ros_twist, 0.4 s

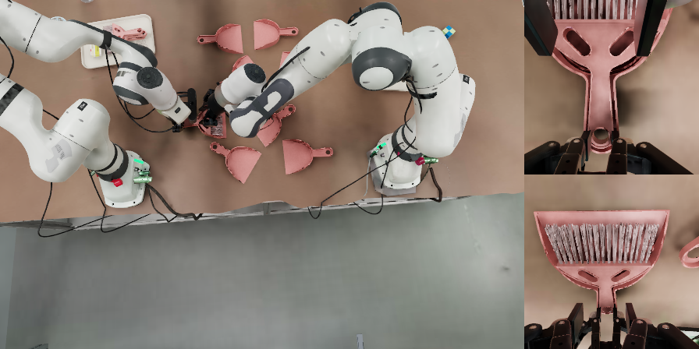R 169 212 77, 0 60 -80, -100 -1 0, 50. L 170 307 16, 0 0 -100, -100 -1 0, 24. Camera -315 8 1161, 22 -1 -98, -7 -100 -1

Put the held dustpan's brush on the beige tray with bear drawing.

right_twist: {linear: {x: 0.001, y: 0.049, z: -0.034}, angular: {x: 0.01, y: 0.00, z: 0.01}}
right_gripper: {position: 0.038}
left_twist: {linear: {x: 0.000, y: 0.000, z: 0.000}, angular: {x: 0.00, y: 0.00, z: 0.00}}
left_gripper: {position: 0.000}
